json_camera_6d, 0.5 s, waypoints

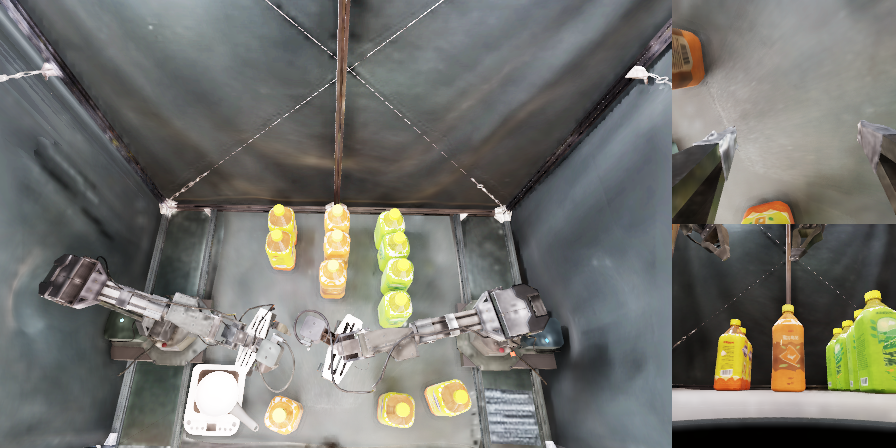R -17 317 981, -36 35 87, 40 -78 48, 69. L -136 313 986, 58 44 68, 38 -89 26, 69. Camera 1251, 2 -43 -90
{"right": {"position": [-0.017, 0.317, 0.981], "rotation": [-0.841, -0.522, -0.142, 0.403, -0.780, 0.478], "gripper": 0.069}, "left": {"position": [-0.136, 0.313, 0.986], "rotation": [-0.720, -0.110, 0.685, 0.379, -0.889, 0.256], "gripper": 0.069}}

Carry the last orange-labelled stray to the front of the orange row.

{"right": {"position": [-0.078, 0.463, 0.906], "rotation": [-0.727, -0.528, -0.439, 0.365, -0.838, 0.405], "gripper": 0.069}, "left": {"position": [-0.190, 0.424, 0.919], "rotation": [-0.733, 0.050, 0.679, 0.316, -0.858, 0.404], "gripper": 0.069}}
